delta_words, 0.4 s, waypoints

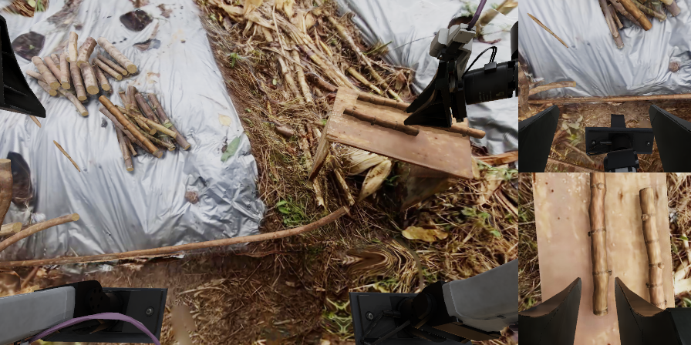R 320 383 319, -68 67 30, 41 0 91, 33. L -353 247 219, -1 88 48, 100 1 0, 87. Camera 553, 0 90 43, 100 0 0

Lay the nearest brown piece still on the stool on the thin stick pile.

R right 7 down 44 near 12 ccw 3 tipleft 3 open 1 L right 0
